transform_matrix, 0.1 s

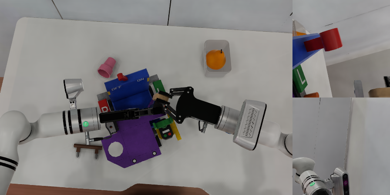R 357 -17 286, 32 95 -2, 94 -32 11, 14. L 339 5 234, 19 -97 -15, -25 -20 95, 46. Camera 160 18 920, 30 1 -95, 2 -100 0
right matrix: -0.099 0.941 0.324 0.357 0.058 -0.319 0.946 -0.017 0.993 0.113 -0.023 0.286; gripper: 0.014
left matrix: 0.948 -0.251 0.195 0.339 0.146 -0.200 -0.969 0.005 0.282 0.947 -0.153 0.234; gripper: 0.046

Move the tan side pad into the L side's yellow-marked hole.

right gripper: 0.000
left gripper: 0.007
